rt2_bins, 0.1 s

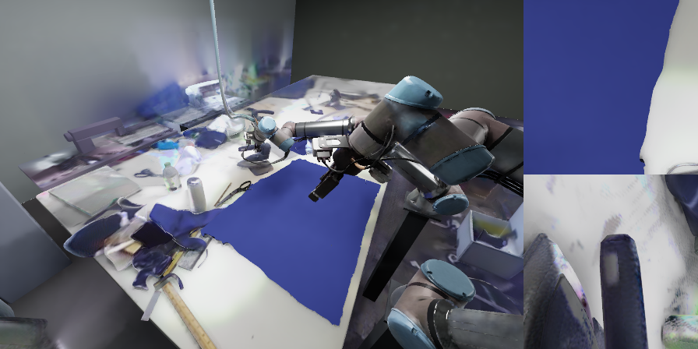R 927 -101 174, 56 -43 -70, 47 -53 70, 57. L 374 377 404, 46 3 -89, -2 100 2, 87. Camera 250 837 779, 45 -68 -58, -83 -55 0

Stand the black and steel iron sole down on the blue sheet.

0 130 121 125 124 131 126 71 128 128 128 128 128 128 2
